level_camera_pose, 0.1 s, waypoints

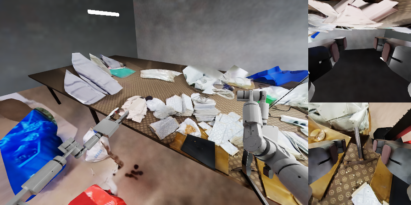R 590 677 255, -10 80 -59, -99 -1 15, 101. L -296 640 767, 39 -2 92, -92 -1 39, 101. Base. Camera 771, 0 58 82, 100 0 0
R647669314490580441401499515101 L426660442539498592408499539101 B500500500

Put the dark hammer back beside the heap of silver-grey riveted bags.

done
